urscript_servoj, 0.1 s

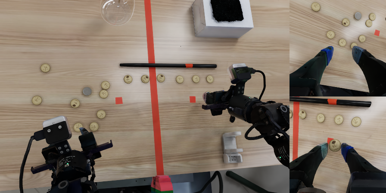R joints 4 31 -28 85 43 -12 -44, 291 -143 57, 44 20 -87, 13 -98 -16, 24. L joints 25 -50 29 104 -72 31 2, 200 221 72, 60 1 -80, 26 -95 19, 38. Camera 151 201 701, 20 -24 -95, -6 -97 23
servoj([0.0765, 0.5475, -0.4953, 1.4773, 0.7476, -0.2057, -0.7608]) # right
rq_move(189) # right
servoj([0.4328, -0.8794, 0.4995, 1.8193, -1.2526, 0.5475, 0.0326]) # left
rq_move(150) # left

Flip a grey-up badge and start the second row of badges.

servoj([0.0617, 0.5426, -0.5229, 1.3708, 0.6614, -0.1923, -0.6110]) # right
rq_move(223) # right
servoj([0.2860, -0.8446, 0.5463, 1.7723, -1.2223, 0.6790, 0.2149]) # left
